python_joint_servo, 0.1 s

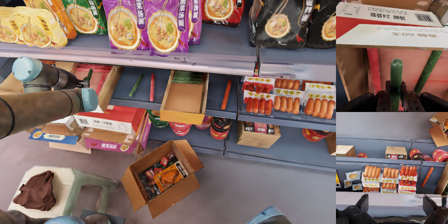R joints 45 -127 110 -95 -70 -41, 379 -360 426, 49 1 -87, -3 100 0, 88. L joints 102 -75 123 -169 -95 8, 556 536 109, 51 3 -86, -6 100 0, 16. Camera 80 2 745, 51 17 -84, 18 -98 -9
right.servo_j([0.793, -2.214, 1.922, -1.666, -1.215, -0.724])
right.gripper.move(0.088)
left.servo_j([1.778, -1.311, 2.148, -2.947, -1.654, 0.133])
left.gripper.move(0.016)

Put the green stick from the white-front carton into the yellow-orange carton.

left.servo_j([1.776, -1.338, 2.175, -3.001, -1.657, 0.124])
